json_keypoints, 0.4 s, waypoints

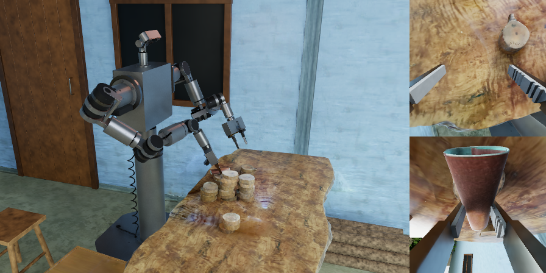R 419 1 51, 41 22 -88, -47 88 0, 26. L 475 237 117, 48 -16 -86, -31 -95 0, 78. Camera 946 -1678 880, -32 88 -34, 94 34 0
{"right": {"points": [369.0, -25.4, 156.6, 429.4, -19.2, 50.5, 407.6, 21.7, 50.6]}, "left": {"points": [417.1, 256.0, 220.6, 459.9, 190.6, 117.2, 490.4, 283.7, 117.3]}}

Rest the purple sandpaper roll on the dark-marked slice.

{"right": {"points": [372.2, -22.2, 143.9, 432.7, -16.1, 38.0, 411.0, 24.3, 37.8]}, "left": {"points": [417.9, 255.7, 221.0, 459.8, 190.5, 117.1, 490.6, 283.4, 117.3]}}
